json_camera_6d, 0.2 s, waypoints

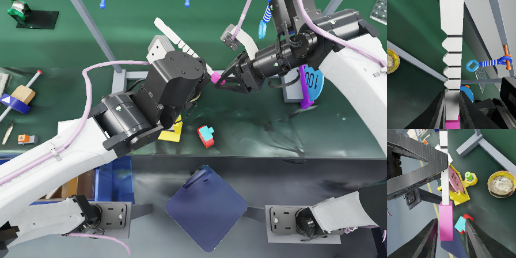R 67 -111 508, -77 21 61, 39 -61 70, 30. L 11 -141 489, 37 -64 68, 55 -43 -71, 15. Camera 715, -2 -30 -95
{"right": {"position": [0.067, -0.111, 0.508], "rotation": [-0.514, -0.768, -0.382, 0.387, -0.605, 0.696], "gripper": 0.030}, "left": {"position": [0.011, -0.141, 0.489], "rotation": [-0.746, -0.638, -0.191, 0.553, -0.435, -0.711], "gripper": 0.015}}

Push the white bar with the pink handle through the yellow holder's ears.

{"right": {"position": [0.062, -0.113, 0.503], "rotation": [-0.497, -0.767, -0.406, 0.395, -0.617, 0.681], "gripper": 0.030}, "left": {"position": [0.010, -0.141, 0.491], "rotation": [-0.744, -0.641, -0.191, 0.557, -0.436, -0.707], "gripper": 0.000}}
